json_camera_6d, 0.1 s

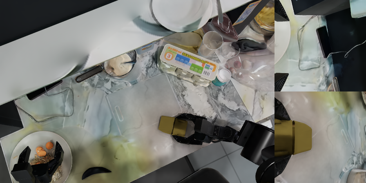R 167 154 995, -68 -1 73, 26 -94 23, 73. L -359 198 891, -15 -64 75, 99 -15 6, 103. Camera 1021, 0 -23 -97
{"right": {"position": [0.167, 0.154, 0.995], "rotation": [-0.682, -0.346, -0.644, 0.259, -0.938, 0.230], "gripper": 0.073}, "left": {"position": [-0.359, 0.198, 0.891], "rotation": [-0.075, -0.751, -0.656, 0.986, -0.153, 0.062], "gripper": 0.103}}

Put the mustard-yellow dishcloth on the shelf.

{"right": {"position": [0.167, 0.151, 0.979], "rotation": [-0.683, -0.344, -0.645, 0.257, -0.939, 0.229], "gripper": 0.066}, "left": {"position": [-0.359, 0.198, 0.891], "rotation": [-0.075, -0.751, -0.656, 0.986, -0.153, 0.062], "gripper": 0.103}}
